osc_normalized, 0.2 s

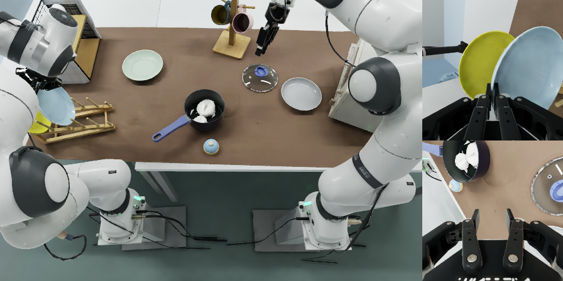R 503 -136 251, -40 28 -87, 73 -48 -49, 44. L 305 660 251, -17 67 -73, 20 -70 -69, 6. Camera -207 19 930, 44 3 -90, 3 -100 -1

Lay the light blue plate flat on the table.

[0.001, 0.001, 0.006, -0.002, 0.005, 0.000, -0.01, -0.006, 0.022, 0.158, 0.000, 0.000, 0.000, 1.00]
